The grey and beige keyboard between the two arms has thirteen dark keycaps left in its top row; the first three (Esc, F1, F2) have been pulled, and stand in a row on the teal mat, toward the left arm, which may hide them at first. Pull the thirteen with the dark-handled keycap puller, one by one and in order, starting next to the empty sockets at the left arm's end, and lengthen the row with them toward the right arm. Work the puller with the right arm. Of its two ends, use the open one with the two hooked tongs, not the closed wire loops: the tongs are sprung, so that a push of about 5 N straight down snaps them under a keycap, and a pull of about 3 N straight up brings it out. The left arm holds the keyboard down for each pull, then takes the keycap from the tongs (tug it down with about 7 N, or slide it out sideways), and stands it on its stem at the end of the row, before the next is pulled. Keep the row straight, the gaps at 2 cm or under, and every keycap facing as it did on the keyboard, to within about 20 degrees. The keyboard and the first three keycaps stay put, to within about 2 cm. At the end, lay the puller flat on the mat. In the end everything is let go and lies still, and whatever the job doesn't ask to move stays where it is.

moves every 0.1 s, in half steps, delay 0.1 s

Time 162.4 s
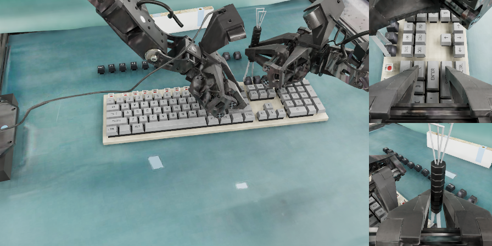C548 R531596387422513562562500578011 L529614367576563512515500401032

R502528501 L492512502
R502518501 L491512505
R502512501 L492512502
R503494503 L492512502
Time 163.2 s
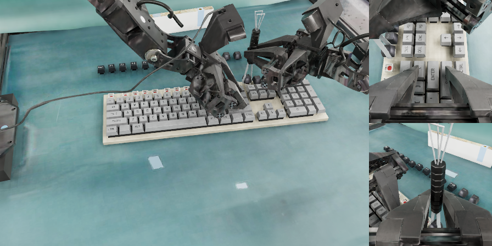C548 R530595386422513561562499579011 L529614367576563512515500401032

R509460518 L492488502
R519482545 L494468508
R526496568 L495448512
R527504582 L506450542
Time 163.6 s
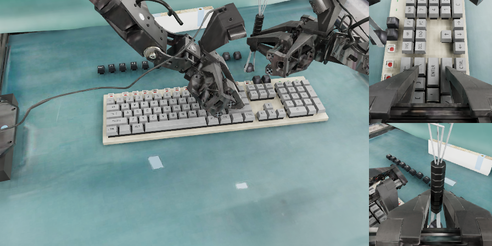C548 R531590389421512560561500579011 L527614368574566511515499401032

R528504584 L517456568505502495500
R522504562 L520464569507502494500
R519508559 L520470571507504496500
R516510564 L522476571505504496500
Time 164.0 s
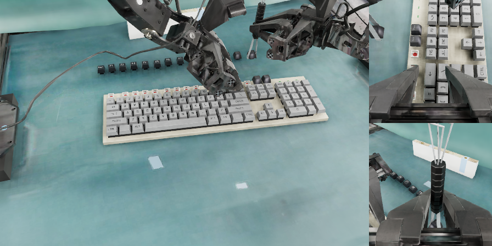C548 R534591401422512561562500579011 L528610377574567512517498402032

R515508560 L522480562505504496500
R516510562 L520484571507504496500
R515514560 L522486577505504496500
R513514552 L521488567
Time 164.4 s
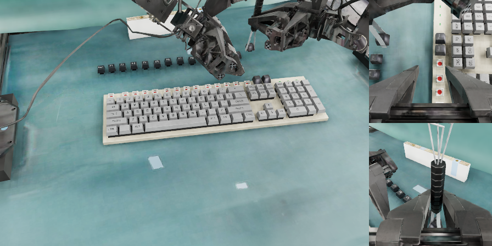C548 R535592410421512561561501579011 L530610388574567511516499401032

R512520536 L520492569
R509524516 L521498565
R509524508 L520498561
R510518507 L515492546503498495500
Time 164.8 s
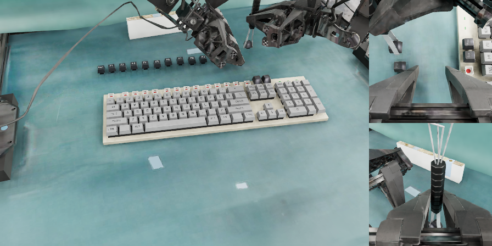C548 R535595414422512561561501579011 L532613399573567511515500401032

R510516507 L517486539502498493500
R509516508 L516486535503498495500
R509514508 L516488533
R506512507 L513484532
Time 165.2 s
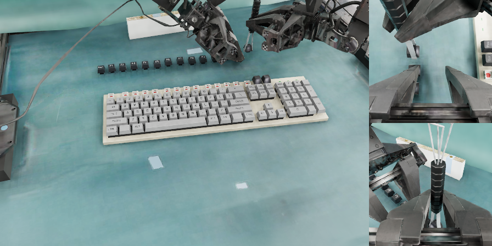C548 R535597414421512561561501579011 L532615405573567511515500401032

R506510507 L514482527
R504508507 L513482525502500493500
R504508505 L513482525
R504508505 L513482525
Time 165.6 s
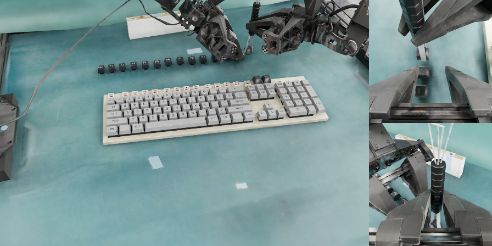C548 R535599414421513561561500579011 L533616408573567511515499401032

R504506507 L513480523
R504504507 L511478518
R504500507 L512476513
R504500507 L511476509
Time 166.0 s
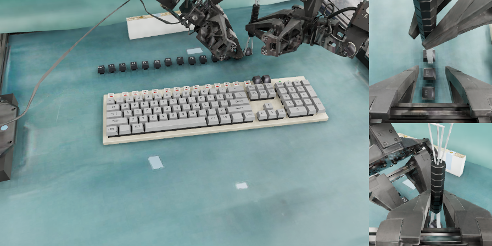C548 R535599414421513561561500579011 L533617410574567511515500401032

R504500507 L511476509
R504500507 L510478507
R504500505 L511476509
R504500505 L508480506
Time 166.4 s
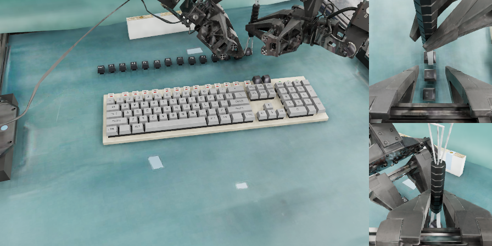C548 R535599414421513561561500579011 L534616411574566511515500401032

R504500505 L505484505
L503486503
L503488503
L503488503
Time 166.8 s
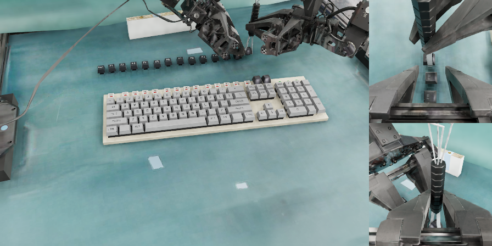C548 R536599415422513561562500579011 L534615411575566511515500401032

L501490502
L501492502
L501490502
L500496500
L501496502
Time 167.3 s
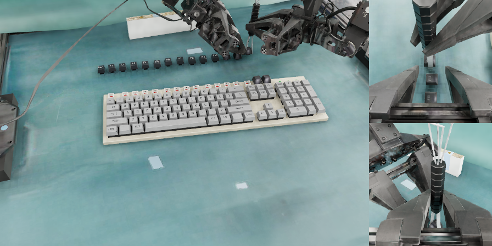C548 R536599415422513561562500579011 L535614411575565512515500401032

hold
hold
L514512504
L526524509
L529538506
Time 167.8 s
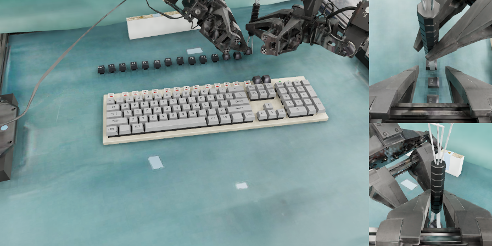C548 R536599415422513561562500579011 L536612413576564512516501401032

L523554502497500505500
L515548496495500505500
L510542491497502505500
L505534488497504505495
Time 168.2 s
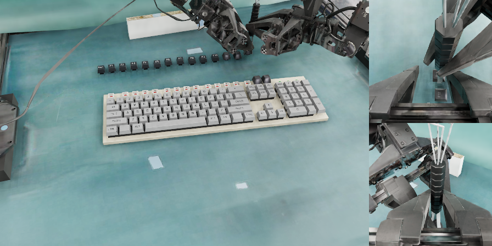C548 R536599415422513561562500579011 L540615415576564514517501401032

L504530486497502505495
L501530487497502505500
L499532488
L501530487497502505500
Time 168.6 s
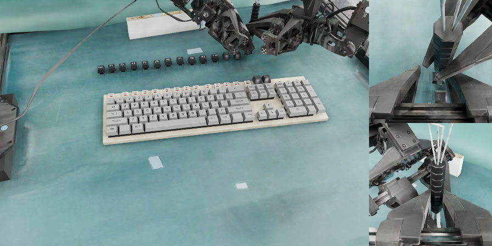C548 R536599415422513561562500579011 L540615415576564513517501401027

L501530487497502505500
L499524490499502504481
L500514494499502502481
L499508498500500500491
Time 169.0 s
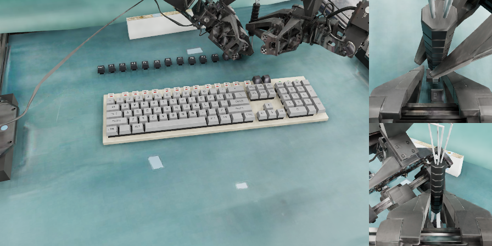C548 R536599415422513561562500579011 L541618414575565512516500401017

L498506499500500500494
L498506499501500502493
L495506497499500502493
R500486500 L498506499
